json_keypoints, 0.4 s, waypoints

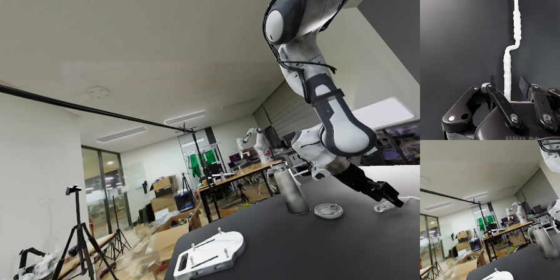R 478 -130 30, -6 -49 -87, -99 12 0, 46. Camera 17 394 330, 98 -4 21, 3 -95 -32
{"arm": {"points": [485.4, -70.9, 134.3, 511.0, -134.2, 30.3, 445.3, -126.2, 30.3]}}

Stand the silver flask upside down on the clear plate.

{"arm": {"points": [485.3, 28.8, 212.3, 520.9, -52.4, 125.8, 459.9, -59.4, 129.1]}}
